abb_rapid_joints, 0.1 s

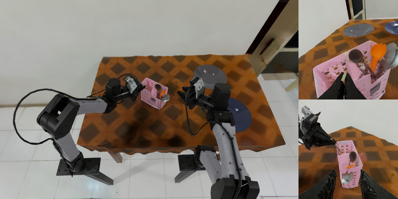R joints -8 45 39 -17 -49 -18, 271 -217 274, 70 67 -26, 69 -73 -1, 34. L joints -34 103 52 39 24 17, 375 -31 183, 50 -84 -20, -86 -47 -18, 4. Camera -167 -47 870, 55 -2 -83, -3 -100 0
T_ROB_R: MoveAbsJ [-7.8,45.1,38.6,-16.6,-49.3,-17.7], vmax, fine, tool0;
T_ROB_R: g_MoveTo 33.8;
T_ROB_L: MoveAbsJ [-34.2,103.3,51.8,38.7,24.0,16.6], vmax, fine, tool0;
T_ROB_L: g_MoveTo 3.7;

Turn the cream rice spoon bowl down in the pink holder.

T_ROB_R: g_MoveTo 34.3;
T_ROB_L: MoveAbsJ [-33.6,103.3,49.5,45.6,24.1,13.6], vmax, fine, tool0;
T_ROB_L: g_MoveTo 0.0;
